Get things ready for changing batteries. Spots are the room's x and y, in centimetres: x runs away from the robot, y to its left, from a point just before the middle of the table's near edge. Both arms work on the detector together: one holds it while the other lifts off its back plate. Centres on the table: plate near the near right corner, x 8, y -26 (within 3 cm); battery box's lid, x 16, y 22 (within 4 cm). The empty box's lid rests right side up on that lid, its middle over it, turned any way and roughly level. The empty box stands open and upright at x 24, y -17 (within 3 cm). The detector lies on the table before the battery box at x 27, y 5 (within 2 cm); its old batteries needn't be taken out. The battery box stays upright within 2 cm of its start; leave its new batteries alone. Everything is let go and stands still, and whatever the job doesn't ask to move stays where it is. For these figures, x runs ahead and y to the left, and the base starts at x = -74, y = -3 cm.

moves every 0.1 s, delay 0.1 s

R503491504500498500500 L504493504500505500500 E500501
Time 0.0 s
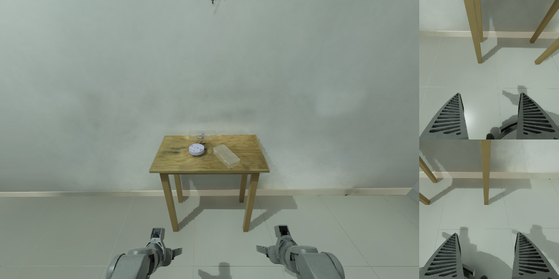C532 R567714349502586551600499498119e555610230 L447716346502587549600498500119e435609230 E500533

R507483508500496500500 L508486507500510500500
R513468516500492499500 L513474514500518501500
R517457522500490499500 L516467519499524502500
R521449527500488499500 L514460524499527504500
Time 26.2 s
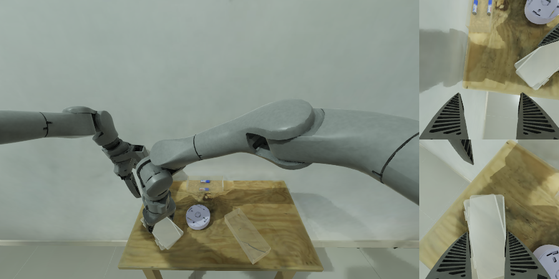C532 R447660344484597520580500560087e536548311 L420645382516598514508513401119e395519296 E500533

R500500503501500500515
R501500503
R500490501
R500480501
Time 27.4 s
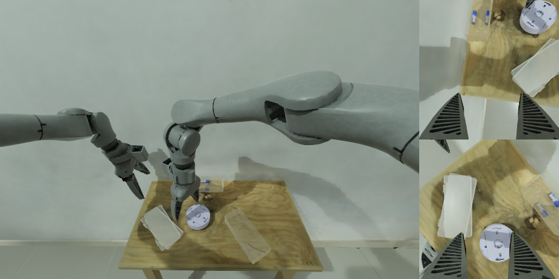C532 R478647352497600504563498578095e543538315 L428644378531594513509511401119e392521292 E500533

R521507499496495497494 L535503466498499473500
R509509497497498499494 L536503465498499472500
R502507495498499500494e499496500 L538505463498498471500
R500503495499500500494e499491501 L540508462499498471500
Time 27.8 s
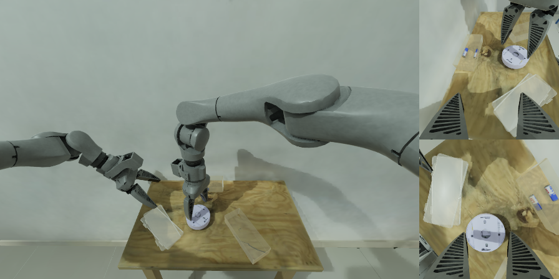C532 R485650352501600500559499581085e543539315 L446644365566574512514504401119e387530286 E500533

R495498499500500501494 L541514464500497476500
R496499499500500500494 L541520465501497480500
R498500498500500500494 L536519469501497484500
R499500497499500500494 L530519474501497488500
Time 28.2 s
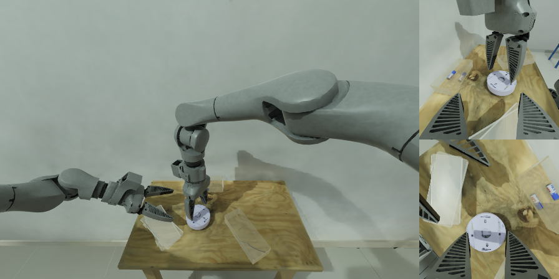C532 R484649352500600501559499581077e543537315 L462647354584552516519501402119e387541285 E500533

Re499492501 L521514482500498492500
Re499491501 L514511486500500495500
R496498501 L506506494
L501503497e498504496
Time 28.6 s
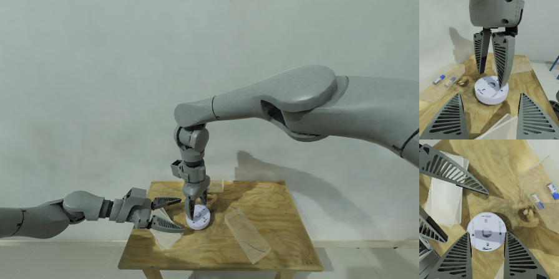C532 R484649351500600500559499581073e542536315 L470652348589542519521500402119e388549285 E500533

Le497501495
L497506493
L498504495
L499502497
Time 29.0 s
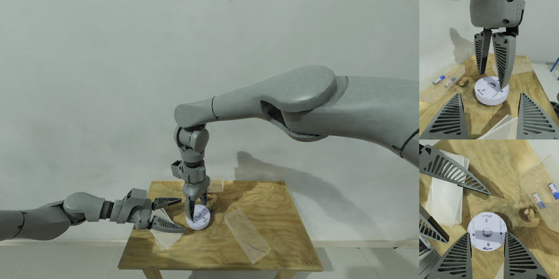C532 R484649351500600500559500581073e542535315 L470652348589542519521500402119e388550284 E500533

L499501498
hold
hold
hold
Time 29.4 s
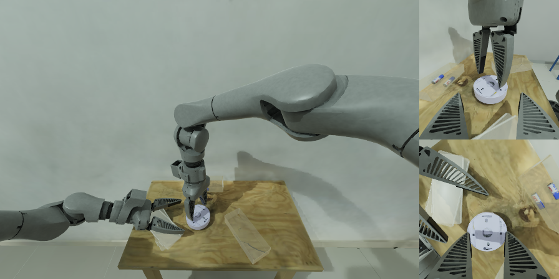C532 R484649351500600500559500581073e542535315 L470652348589542519521500402119e389550284 E500533

hold
L507507502
L514515503
L522518505
L527517505
R500505500 L523513505
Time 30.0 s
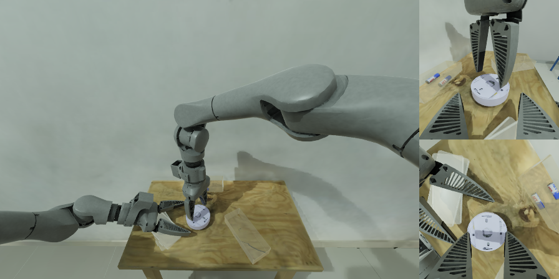C532 R484649351500600500559500581073e542536315 L478658349589542519521500402119e392554287 E500533

R500510501 L517510504
R501511500 L511508504
R502509500e500500500 L509507503
R502507500e500499501 L505504503
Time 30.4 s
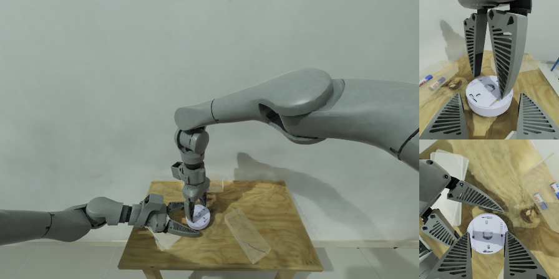C532 R484653351500600500559500580073e542537315 L483661350589542518520500402119e395557290 E500533

R498503500 L502502502
R499504499 L500501502500499501495
R500505499 L500501502500499500495
R501505499 L499500502500499500494
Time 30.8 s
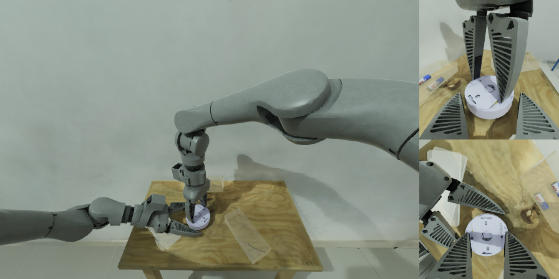C532 R484653351500600500559500581073e542537315 L484661350589542519521500402115e395557290 E500533

R501503500 L499500502500500500494
R501502500500500500495 L500499501500500500494
R502502501501500500495 L500500502500499500494
R502502501500500500494 L500500501500499500494
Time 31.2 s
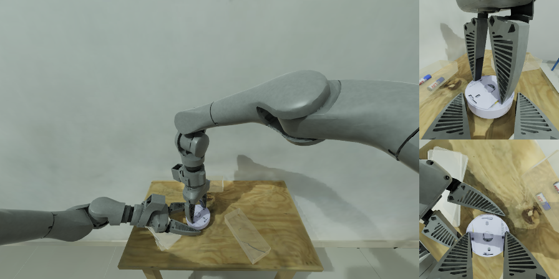C532 R484654351500600500559500581069e542537315 L484661350589542519521500402106e395557290 E500533

R500501499500500500494 L499501499499500500494
R502501500500500499494 L499501499499500500494
R500501498499500500494 L499501501500500500494
R500501499500500500494 L500501501500500500495
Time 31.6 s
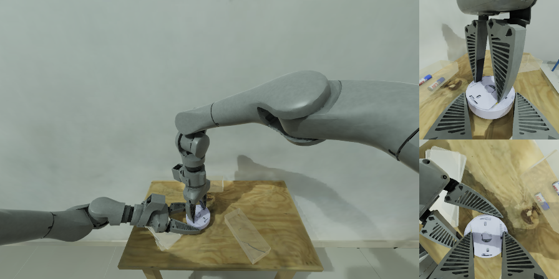C532 R483654351500600500560500580058e542537315 L484661350589542519521500402098e395557290 E500533

R501501500500500500494 L500501500500500500495
R500500499500500500494 L500501500500500500507
R500500499500500500494
R500500499500500500494
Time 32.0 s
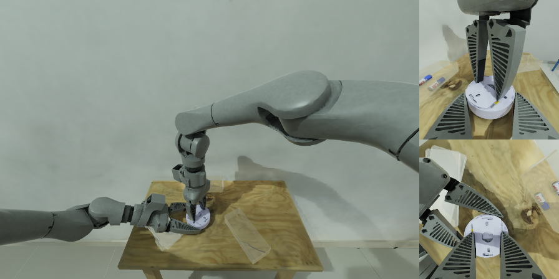C532 R484654352500600501559499581053e542537315 L484661350589542519521500402098e395557290 E500533

R500500499499501500495
R500500500499501500495
R500501499499500500507
hold
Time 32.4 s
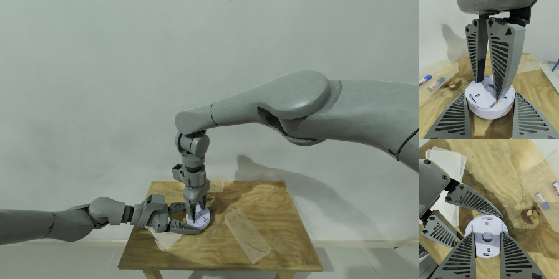C532 R483654351500600500560500580053e542537315 L484661350589542519521500402098e395557290 E500533

R501501501
hold
hold
hold
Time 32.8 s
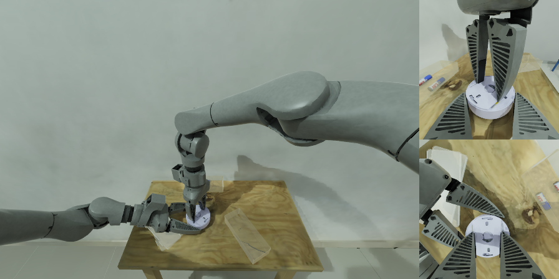C532 R483654351500600500560500580053e541537315 L484661350589542519521500402098e395557290 E500533

hold
hold
R501496500
R501491500
R500481501
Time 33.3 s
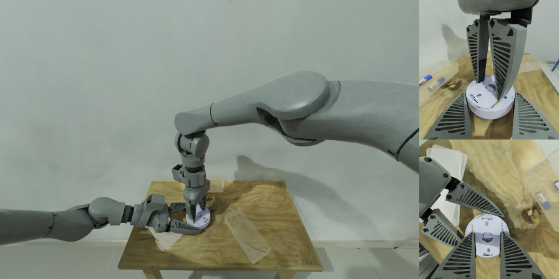C532 R484654351501600500559500581053e542536315 L484661350589542519521500402098e395557290 E500533

R498474501
R519478496
R540485490
R552491489
